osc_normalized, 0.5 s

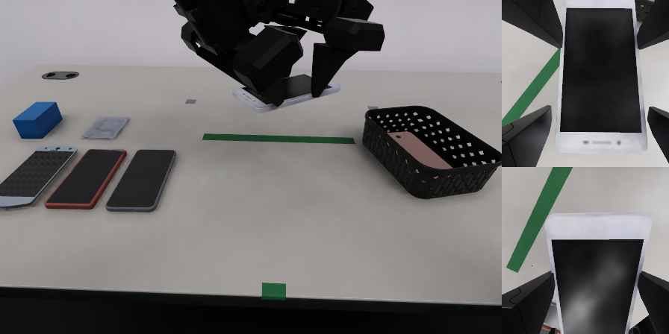R 325 -51 145, -8 12 -99, -84 -53 0, 70. L 288 8 148, 29 -44 -85, -84 -54 0, 78. Camera -100 10 302, 81 1 -59, 2 -100 1

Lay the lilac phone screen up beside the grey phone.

[0.004, 0.000, 0.003, -0.002, -0.005, -0.001, -0.49, 0.002, -0.007, -0.003, 0.001, 0.002, -0.010, -0.49]
